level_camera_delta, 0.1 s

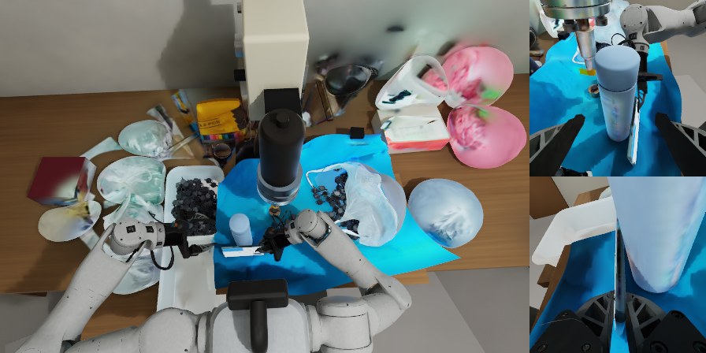R -45 1109 238, -76 63 -19, -5 24 97, 7. L -182 925 258, 80 56 22, 27 0 -96, 82. Camera 1155, -1 90 44, 100 1 0

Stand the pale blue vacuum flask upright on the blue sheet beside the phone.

R500500500500500500521 L500500500500500500501
